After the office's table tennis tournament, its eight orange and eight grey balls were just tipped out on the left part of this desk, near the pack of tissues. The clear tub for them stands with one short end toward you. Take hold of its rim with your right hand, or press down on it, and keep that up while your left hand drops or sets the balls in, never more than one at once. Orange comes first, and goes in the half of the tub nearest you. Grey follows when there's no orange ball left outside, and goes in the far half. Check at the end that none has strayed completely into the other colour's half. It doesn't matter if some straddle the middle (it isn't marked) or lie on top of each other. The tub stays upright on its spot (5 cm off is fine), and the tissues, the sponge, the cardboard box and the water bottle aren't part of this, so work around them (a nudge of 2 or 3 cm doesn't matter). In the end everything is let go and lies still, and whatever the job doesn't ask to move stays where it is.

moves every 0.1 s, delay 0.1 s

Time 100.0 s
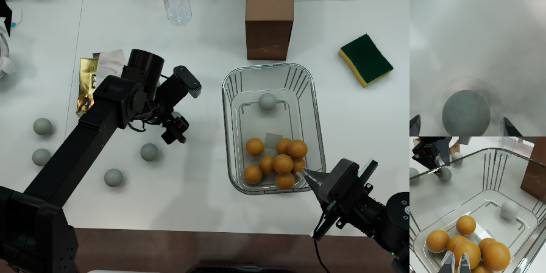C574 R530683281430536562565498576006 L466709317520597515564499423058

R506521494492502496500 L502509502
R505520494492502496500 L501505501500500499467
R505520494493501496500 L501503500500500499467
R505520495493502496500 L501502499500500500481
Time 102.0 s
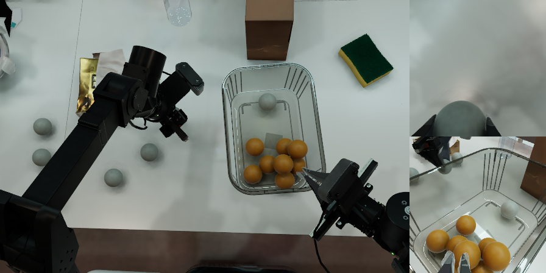C574 R530683281430536562565498576006 L469702318522596517562500422033

R505520494492501496500 L529436504507504499490
R506520495493502496500 L542447502507505499490
R505520494493501496500 L550457502508504499490
R505520494493502496500 L559477499507503500490
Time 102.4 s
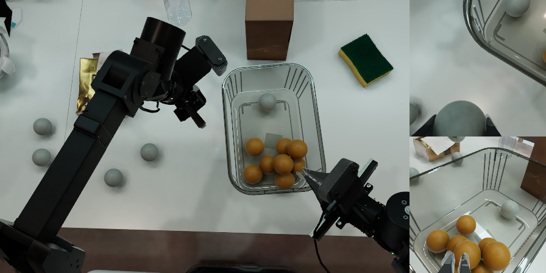C574 R530683281430536562565498576006 L483679320526593525556507418033

R505520494492502496500 L563487499508503499490
R506521495492502496500 L564504501509502499490
R506521495492502496500 L562515504510502498490
R505520495493502496500 L553527510511502498490
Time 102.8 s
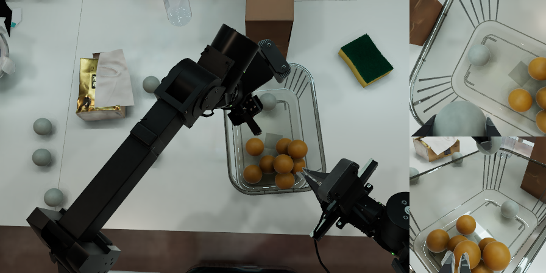C574 R530683281430536562565498576006 L508678318529591531550513415033

R505520494493501496500 L545533515512502497490
R506520495492502496500 L532532517511501497490
R505520494492501496500 L523529518510501497490
R505520494493501496500 L516521517510501497490
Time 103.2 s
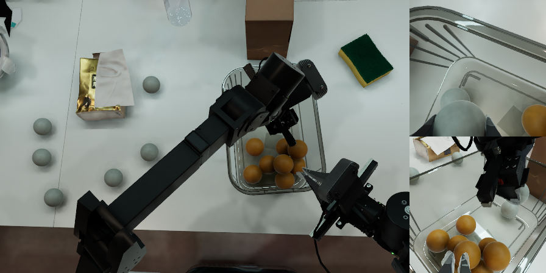C574 R530683281430537561565498576006 L523693320532587538547520414033

R505520494493502497500 L513517515509501497490
R505520494493502496500 L511512512507501498490
R505520494492502496500 L509509511506501498490
R506521495492502496500 L506507510506500498490
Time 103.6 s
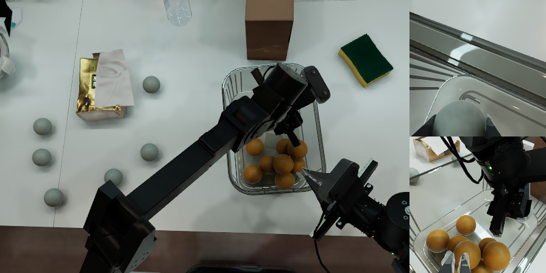C574 R530683281430536562565498576006 L527703323534584543546525415033

R506520495493502496500 L505506510505500499490
R505520495493502496500 L504500508504500499514
R505521494492502496500 L503496506503500499514
R506521495492502496500 L503492506503500499509
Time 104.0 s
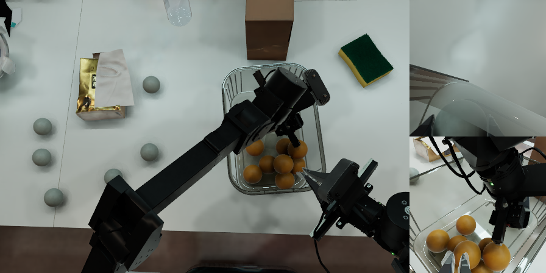C574 R530683281430536562565498576006 L528707324534583544545526415040

R506521495492502496500 L502492505503500499500
R505521494492502496500 L502493505503499499500
R505520494492501496500 L502493505503499499500
R506520495492502496500 L502494504
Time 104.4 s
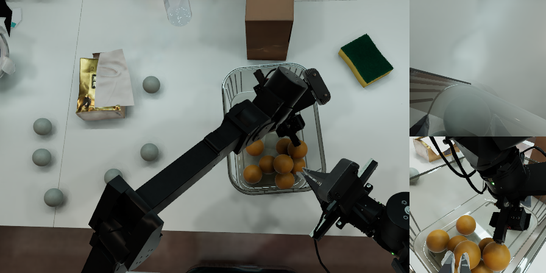C574 R530683281430536562565498576006 L528706325535582545545527415045

R505520494493501496500 L501495502
R505520494493502496500 L501497501
R505520494493502496500 L501498501
R506521495493502496500 L500498500
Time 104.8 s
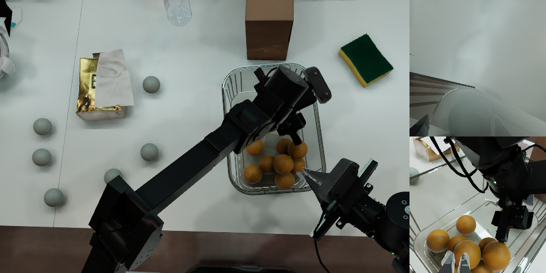C574 R530683281430537562565498576006 L529706325535582546546528416045

R506521495492502496500
R505521495492502496500
R505521494492501496500
R505520495493502496500
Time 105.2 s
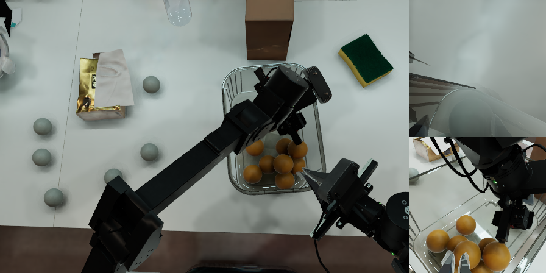C574 R530683281430536562565498576006 L529705325535581547546528416045

R505520494493502496500
R506520494492502496500
R506520495492502496500 L496491495499500500500
R505520495492502496500 L491482490498499499500
R505520494493501496500 L481467483496497499500
R505520495493502496500 L473459478493496499500
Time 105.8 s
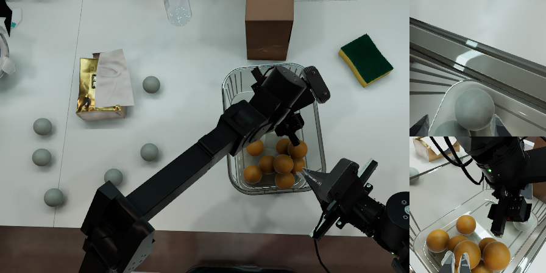C574 R530683281430537561565498576006 L527700323535581546547528416045

R505520494493501496500 L462458476491495500513
R506521495493502496500 L454461477491494500513
R505521494493501496500 L444471479490494501507
R505520494492501496500 L440477480490494501500
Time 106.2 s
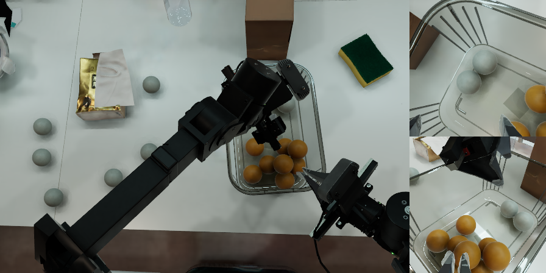C574 R530683281430536562565498576006 L512682316533584543552521417057

R505520494492501496500 L437486481489495501500
R505520494493502496500 L436492481490495501500
R505520494493502496500 L436501479490496502500
R506520495493502496500 L437506478489496502500
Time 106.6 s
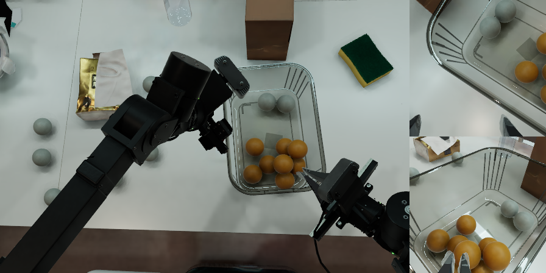C574 R530683281430536561565498576006 L487674310529588537560513421058

R506520495492502496500 L439516478489497502500
R505521494492502496500 L440523478489496502500
R505521494493501496500 L450533480489497502500
R506521495493502496500 L460539482490497502500
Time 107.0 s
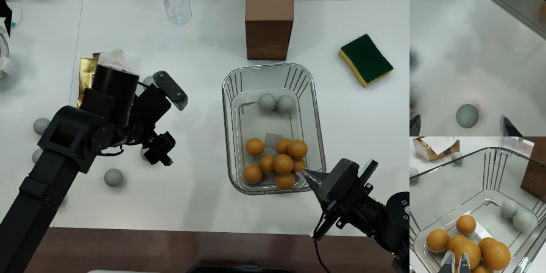C574 R530683281430536561565498576006 L462680303523593528566506425058

R505521494493502496500 L475539487492498501500
R505521494492502496500 L486534493494498500500
R506521495492502496500 L494527497496499499500
R506520495492502496500 L497524498496499500500
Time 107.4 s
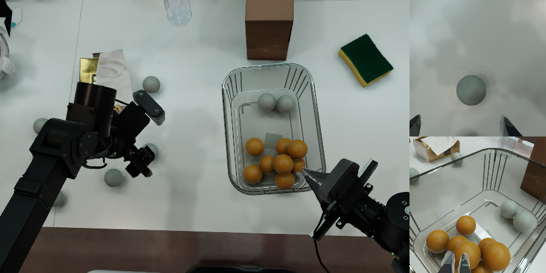C574 R530683281430536562565498576006 L452693299520596521569502427058

R505520495492502496500 L500515498497500499500
R505520494492502496500 L501508499
R505520495493502496500 L501504498
R506520495493502496500 L501504498
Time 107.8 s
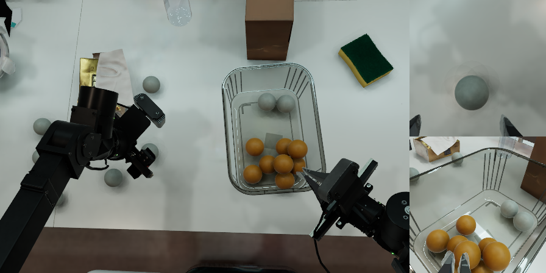C574 R530683281430536562565498576006 L451697299519596520569501428058

R506521495492502496500 L501504497
R506521495492502496500 L501504497
R505520494492502496500 L501503498
R505520494492501496500 L500502498
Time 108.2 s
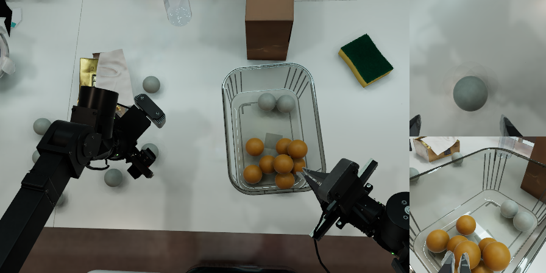C574 R530683281430536562565498576006 L451698299520596519569500428058

R506520495493502496500
R505520494493501496500
R505520494493502496500
R505520494493502496500
R506520495493502496500 L502510501
R506520495492502496500 L503519503500500501500
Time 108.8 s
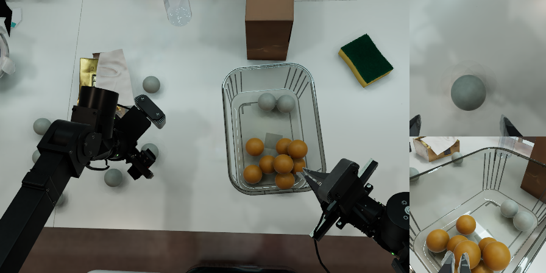C574 R530683281430536562565498576006 L451698298520596518569499427058

R505520495492502496500 L504524504
R505520494493501496500 L503523506
R505521495493502496500 L502519506
R505521494493501496500 L502515505
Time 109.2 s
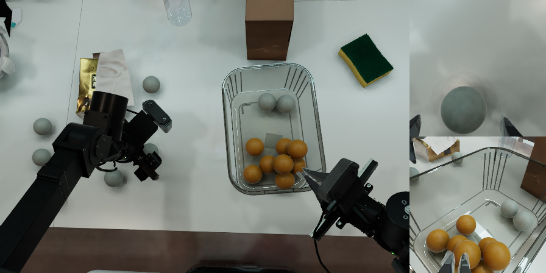C574 R530683281430537562565498576006 L453707299520597516568498427058

R506520494493502496500 L501511504
R505520494492501496500 L501509503
R505521494492501496500 L500505503501499501467
R505520494493501496500 L500502502501499501467
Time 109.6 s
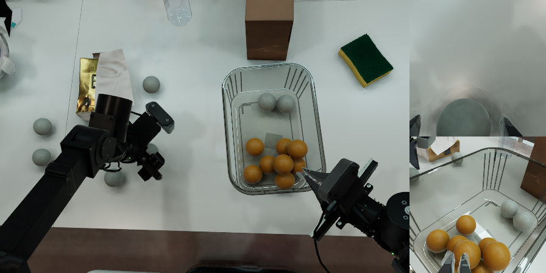C574 R530683281430536562565498576006 L453711300520596517568499427051

R505520494493502496500 L499500502501499501481
R505521494493502496500 L499500501500499501493
R506521495492502496500 L499500501500499501492
R506520495492502496500 L499500501500499501492
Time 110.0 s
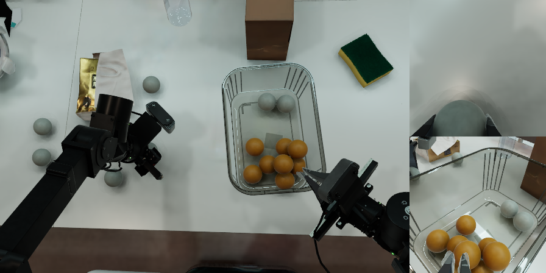C574 R530683281430536562565498576006 L453712300520596517568499427033

R505520494492502496500
R505520494493502496500
R506520495493502496500
R506521495492502496500
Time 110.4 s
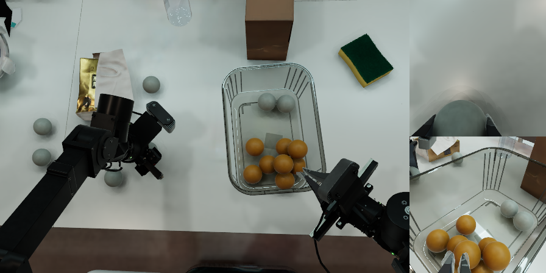C574 R530683281430536562565498576006 L453712300519597517569500427033

R505521495492502496500
R505521494492501496500
R506521495492502496500
R505520494493501496500
R505520494493502496500 L502489500501502500490
R505520494492502496500 L503478501502503501490
R506520495492502496500 L507461504504505502490
R506520495493502496500 L511450505505507503490
R505520495493502496500 L520445506506509504490
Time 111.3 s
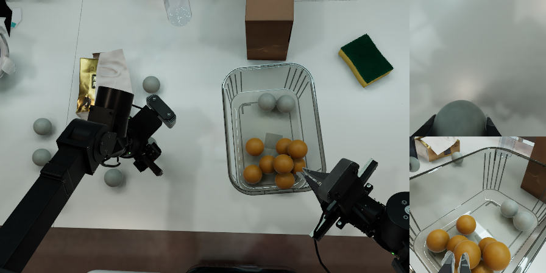C574 R530683281430537561565498576006 L455701302518596520566503425033

R505520494493502496500 L526445507506510505490
R506521495493502496500 L535451509507511506490
R506521495492502496500 L540458511507511506490
R505521495492502496500 L547468512506511507490
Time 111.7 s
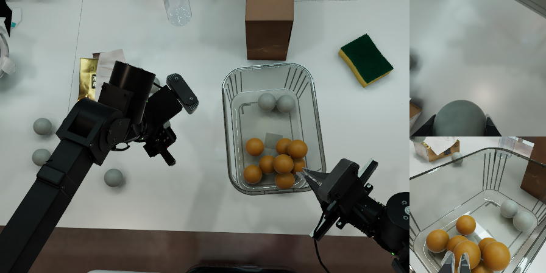C574 R530683281430536562565498576006 L467680306516595528555515418033

R505520494492501496500 L551474514506510507490
R505520495493502496500 L555483515506509508490
R505520494493501496500 L556487515506508508490
R506520495493502496500 L555499514507508508490
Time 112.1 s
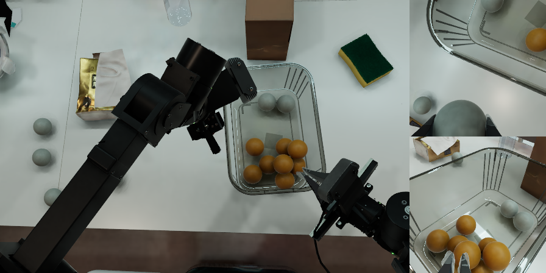C574 R530683281430536562565498576006 L490671312512593534540527412033

R505520494492502496500 L552508514507509509490
R505520494492501496500 L534531515507509511490
R506520495492502496500 L515550515507508513490
R505520494493501496500 L504553518508507513490
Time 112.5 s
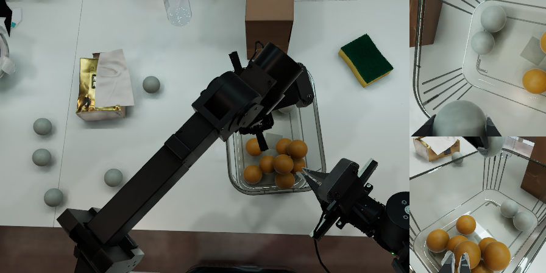C574 R530683281430537561565498576006 L507679316505592540526537411033

R505520494493501496500 L502547519509506511490
R505520494493502496500 L502537515507506508490
R505520494493502496500 L501531513506505507490
R506521495493502496500 L500525511505504506490
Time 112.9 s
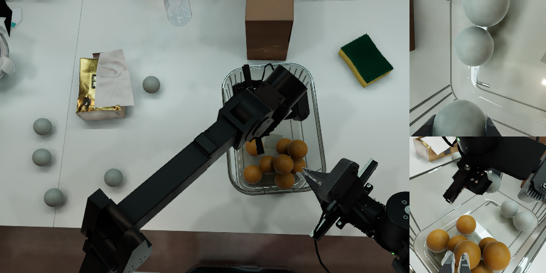C574 R530683281430537561565498576006 L507698320495589546513546412033

R506521495493502496500 L500521510505503505490
R505521495492502496500 L500516508504503504490
R505521494492501496500 L500513507503503503490
R506520494492502496500 L500511506503502503490
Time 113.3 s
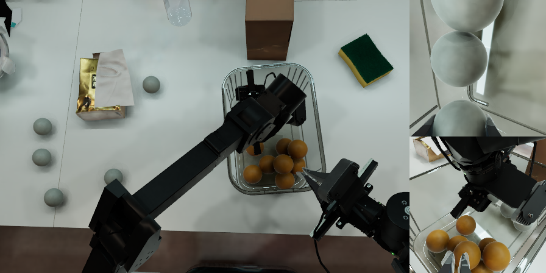C574 R530683281430536562565498576006 L507707323492587549506550413033

R505520494492501496500 L499511506503501503490
R505520495493502496500 L499506504502501502514
R505520494493502496500 L500501503501501501514
R505520494493502496500 L500498502501500500509
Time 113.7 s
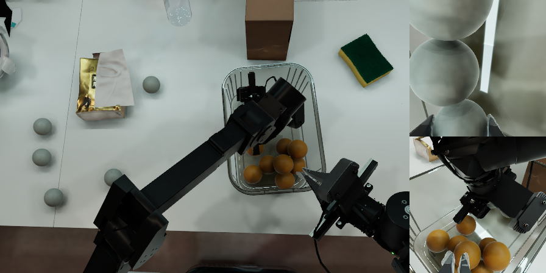C574 R530683281430536561565498576006 L507711324490586550503551414040

R506520495492502496500 L500498502
R506521495492502496500 L500498502
R505521495492502496500 L500498502
R505520494493501496500 L499498502
R506520494493502496500
R505520494492501496500
R505521494492501496500
R505520494493501497500
R505520494493502496500
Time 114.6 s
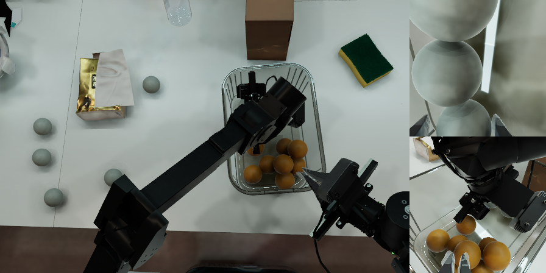C574 R530683281430537561565498576006 L507711324490585551503551414045

R505521494493502496500
R506521495492502496500
R506521495492502496500 L500488499
R505521494492502496500 L500477499501500500500
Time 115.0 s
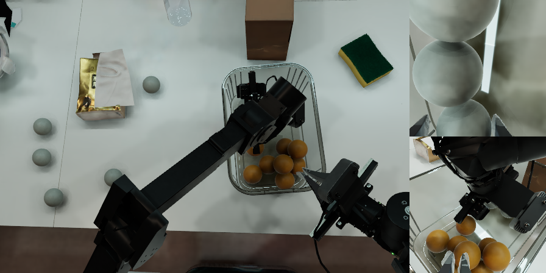C574 R530683281430536562565498576006 L507710325490585551503551414045

R505520494492502496500 L499457499501500499500
R506520495492502496500 L499443498502499498500
R506520495493502496500 L495435497501499497500
R505520495493502496500 L491434496500498496500
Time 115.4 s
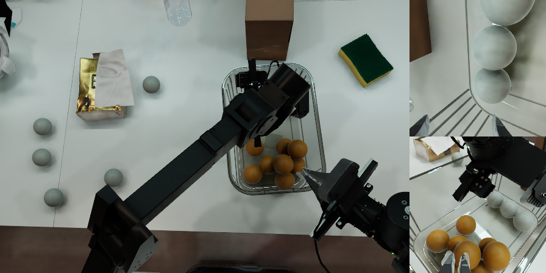C574 R530683281430536562565498576006 L507694325492584553505554416045

R505521494492502496500 L476443498497498495512
R506521495492502496500 L463451501496497493512
R506521495492502496500 L447474508493498493507
R505520494492502496500 L441492511491500493500
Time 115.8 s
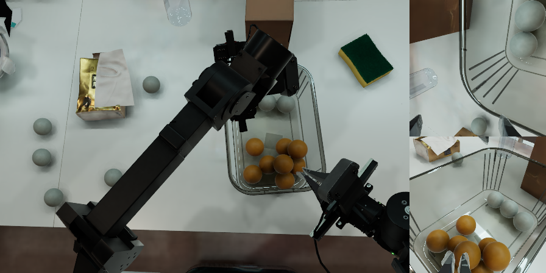C574 R530683281430536562565498576006 L497672327496585552512552415057

R505520494492502496500 L440509513488501494500
R506520495493502496500 L443515514488502494500
R506520495493502496500 L447522513487503493500
R505520495493502496500 L449527511486504493500
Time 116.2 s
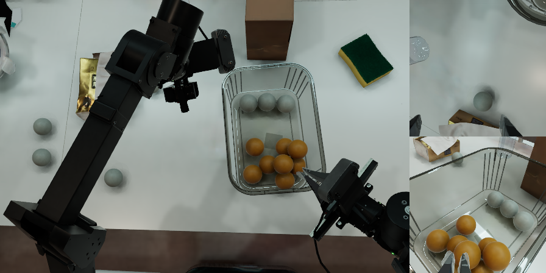C574 R530683281430536561565498576006 L472675334501592540518539410057

R505521494492502496500 L457535509486504494500
R506521495492502496500 L465542506485504494500
R506521495492502496500 L480538502487504495500
R505520494493502496500 L490533499490504495500
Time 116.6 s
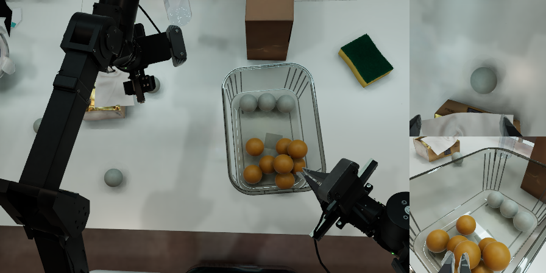C574 R530683281430536561565498576006 L453688339506597524519522404057

R505520494493501496500 L498526498492503496500
R506521495492502496500 L501522498494502496500
R505521494492502496500 L502514497496501497500
R505520494492501496500 L503505498498501497500
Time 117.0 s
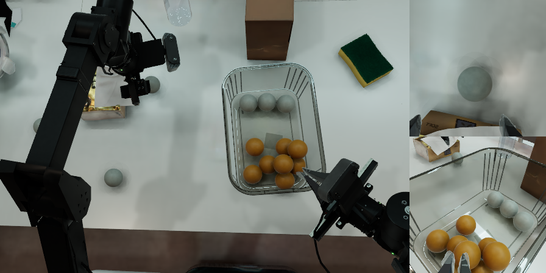C574 R530683281430536562565498576006 L451697338509598515517513402057

R506520495492502496500 L504502498499501497500
R505520494493501496500 L504502498
R505520494493502496500 L503502498
R505520494493502496500 L504500498
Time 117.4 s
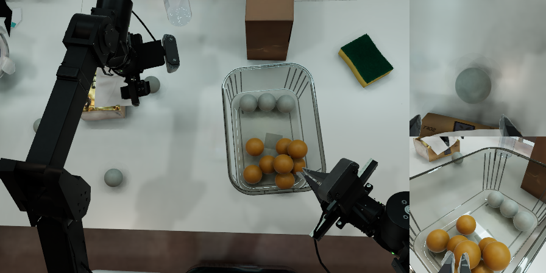C574 R530683281430537561565498576006 L451698338510598515517513402057

R506521495493502496500 L503501498
R506521495493502496500 L501501498
R505521495492502496500 L501501499
R505521494492501496500
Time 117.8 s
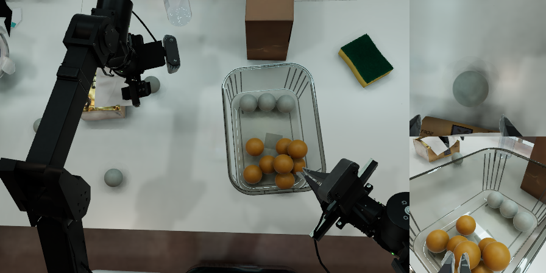C574 R530683281430536562565498576006 L452698338511598514517512402057

R506520494492502496500
R505520494492502496500 L502509502
R505520495493502496500 L503518503499500500500
R506520495493502496500 L503525504
R506520495492502496500 L503527504
